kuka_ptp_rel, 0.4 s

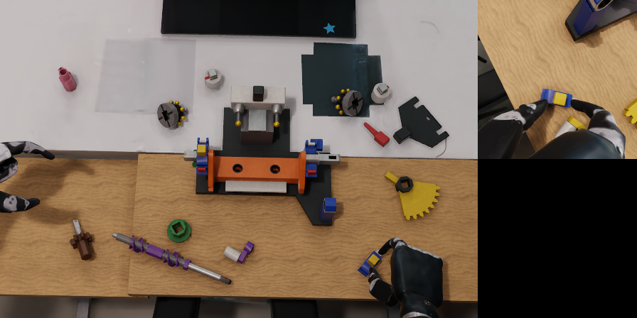R joints -3 -5 -4 -35 -79 16 62, 359 -212 40, 27 41 -87, 91 -40 10, 26, tips 10 93 162, 10 142 177, -5 101 117, -19 108 113, -38 117 111. L joints -33 84 -49 -5 -43 -11 -11, 400 315 183, -6 -82 -57, 98 -17 13, 59, tips 9 93 160, 11 171 162, 26 112 111, 34 109 111, 57 108 108. Camera 119 -9 1117, 35 3 -94, 10 -100 0

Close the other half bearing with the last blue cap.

R: PTP_REL {A1 0.18, A2 0.89, A3 0.43, A4 1.73, A5 -0.45, A6 -0.59, A7 -2.06}
R: GRIP(32.2)
L: GRIP(64.0)
